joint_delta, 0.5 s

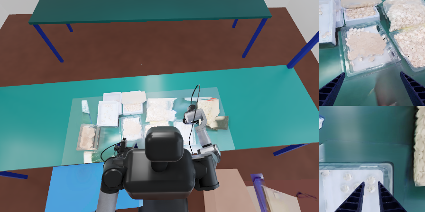R joints -31 -24 9 -90 -23 93 -72, 426 -252 37, 26 0 -97, -1 -100 0, 27. L joints 49 18 -11 -142 11 27 93, 250 225 110, 82 -12 -56, -15 -99 -1, 103. Camera -128 -11 1390, 47 0 -88, -2 -100 -1

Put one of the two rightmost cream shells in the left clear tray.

R504502505515503481499499
